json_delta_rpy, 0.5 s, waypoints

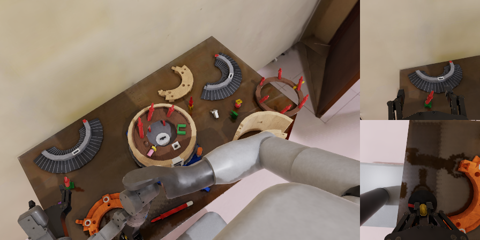R 278 126 74, -4 38 -92, 100 8 -1, 12. L 469 216 213, 96 -15 -25, -16 -99 -1, 72. Camera 130 48 901, 37 -31 -88, -65 -76 0

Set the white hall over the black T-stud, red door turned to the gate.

{"right": {"position": {"x": 85.6, "y": -132.7, "z": 100.3}, "rotation": {"roll": 19.4, "pitch": 9.0, "yaw": -26.4}, "grip": 0.00}, "left": {"position": {"x": 0.0, "y": -0.2, "z": 0.1}}}
